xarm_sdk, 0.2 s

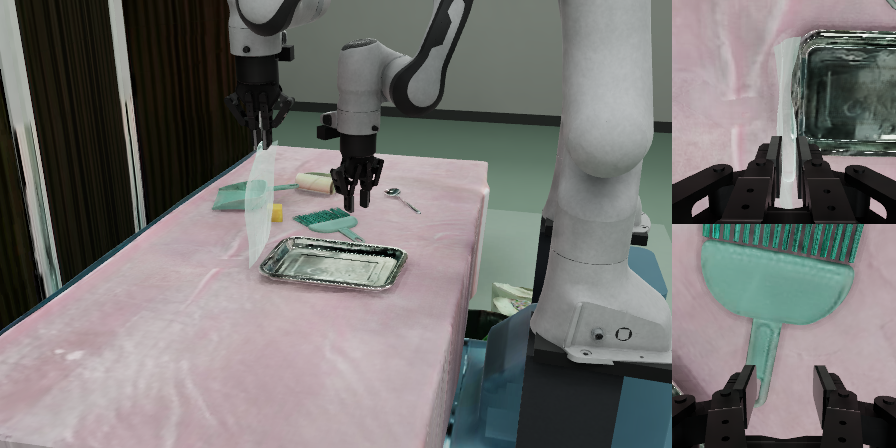R 449 -58 72, 1 0 -100, -50 -86 -1, 35. L 576 135 251, 0 -4 -100, -100 -7 0, 9. Camera 76 1252 582, 28 -88 -38, -95 -30 -1
right.set_servo_cartesian([449.4, -57.8, 72.0, -179.6, -0.5, -30.2])
right.set_gripper_position(354)
left.set_servo_cartesian([576.3, 135.4, 250.5, 179.8, -2.1, -85.9])
left.set_gripper_position(91)

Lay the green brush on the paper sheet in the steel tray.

right.set_servo_cartesian([468.9, -46.1, 44.9, -180.1, 0.2, -41.1])
right.set_gripper_position(375)
left.set_servo_cartesian([542.7, 130.5, 202.3, 180.3, -0.1, -86.5])
left.set_gripper_position(0)
